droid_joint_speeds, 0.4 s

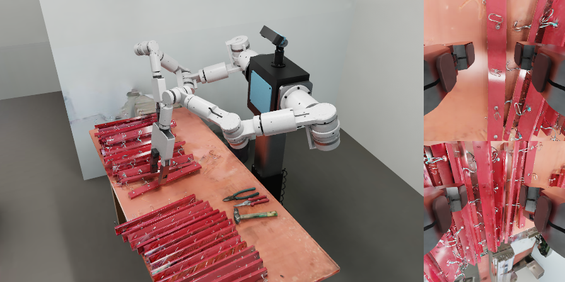R joints 164 -74 67 66 -117 119 -149, 514 -255 176, 3 43 -90, -2 90 43, 101. L joints -162 -115 166 -41 -54 85 -77, 620 -8 70, 18 -3 -98, 18 -98 6, 80. Camera 871 1474 1298, -28 -78 -56, -94 34 0

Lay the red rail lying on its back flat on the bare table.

[0.00, 0.00, 0.00, 0.00, 0.00, 0.00, 0.00, 0.00, 0.11, 0.00, 0.00, 0.01, 0.10, -0.04, 0.00, 0.23]
